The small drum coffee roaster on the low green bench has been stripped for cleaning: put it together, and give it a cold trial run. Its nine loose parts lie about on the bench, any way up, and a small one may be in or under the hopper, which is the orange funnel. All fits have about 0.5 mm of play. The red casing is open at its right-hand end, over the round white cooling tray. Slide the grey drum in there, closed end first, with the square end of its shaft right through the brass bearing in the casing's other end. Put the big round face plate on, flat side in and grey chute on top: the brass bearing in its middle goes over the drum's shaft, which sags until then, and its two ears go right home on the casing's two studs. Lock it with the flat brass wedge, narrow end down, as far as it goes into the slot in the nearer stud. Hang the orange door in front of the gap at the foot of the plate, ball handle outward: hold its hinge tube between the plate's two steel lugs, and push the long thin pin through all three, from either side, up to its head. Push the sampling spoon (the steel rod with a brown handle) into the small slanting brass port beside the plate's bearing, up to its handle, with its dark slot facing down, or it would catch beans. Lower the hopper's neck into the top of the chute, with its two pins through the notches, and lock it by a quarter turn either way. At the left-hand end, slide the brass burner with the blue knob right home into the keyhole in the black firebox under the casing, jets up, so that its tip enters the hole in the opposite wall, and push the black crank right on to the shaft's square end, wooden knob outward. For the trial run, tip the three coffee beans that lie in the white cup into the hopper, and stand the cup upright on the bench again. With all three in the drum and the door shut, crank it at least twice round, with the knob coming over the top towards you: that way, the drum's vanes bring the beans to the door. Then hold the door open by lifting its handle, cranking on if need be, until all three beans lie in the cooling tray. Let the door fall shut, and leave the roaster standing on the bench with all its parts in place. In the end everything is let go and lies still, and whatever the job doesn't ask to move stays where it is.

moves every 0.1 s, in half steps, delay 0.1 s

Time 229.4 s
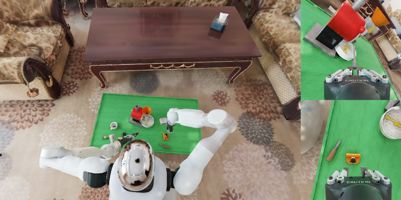C559 R543829371498600499485501599033e596689333 L481834370571541558564429471011e359749303

R510506495
R503502494
R502502498e490492503
Re490492503
hold
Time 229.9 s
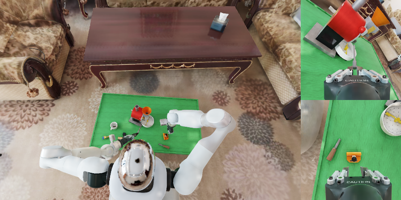C559 R545830370499600500487500599033e594688333 L481835370571541558564429471011e359749303

hold
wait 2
R492522501
R486546499502500498500
R489538493
R489532495e470506523
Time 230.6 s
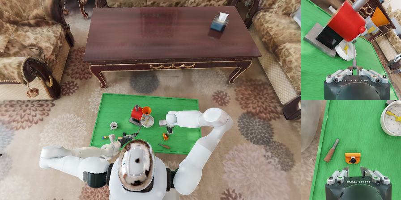C559 R544835370500600501487499599033e592690336 L481835370571541558564429471011e359749303

R490532501e464504526
R496534496
R500530496
R498526498
R498522498e474502517
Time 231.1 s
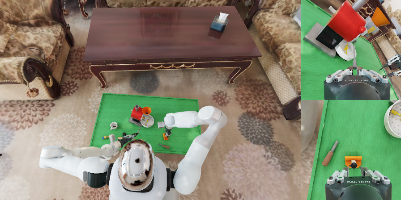C559 R542842370500600501487499599033e587693341 L481835370571541558564429471011e359749303

R498512498e469492515
R502510502
R502512502
R500518498
R500518496e481504512
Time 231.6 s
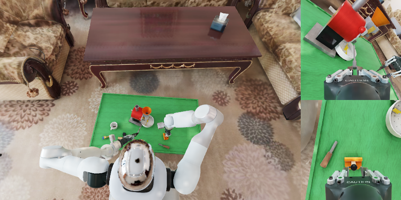C559 R542845370500600501487499599033e583693343 L481835370571541558564429471011e359749303

R500510498e481498510
R502504500
hold
hold
hold
